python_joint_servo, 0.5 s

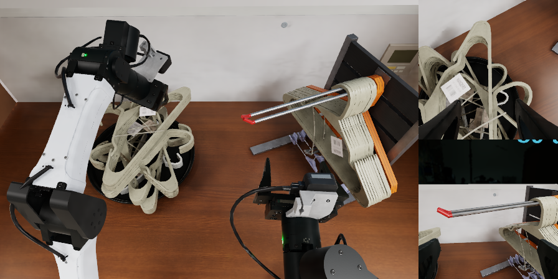R joints 55 37 30 22 58 -12, 244 -152 364, 99 -6 14, -6 -100 0, 95. L joints -9 121 139 -73 8 16, 499 142 290, 52 -24 -82, -47 -88 -4, 53. Camera -7 -7 779, 60 2 -80, 1 -100 -1
right.servo_j([0.969, 0.652, 0.524, 0.388, 1.009, -0.217])
right.gripper.move(0.095)
left.servo_j([-0.166, 2.115, 2.425, -1.277, 0.141, 0.281])
left.gripper.move(0.053)

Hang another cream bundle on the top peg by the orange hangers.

left.servo_j([-0.132, 2.081, 2.219, -1.483, 0.072, 0.323])
left.gripper.move(0.052)
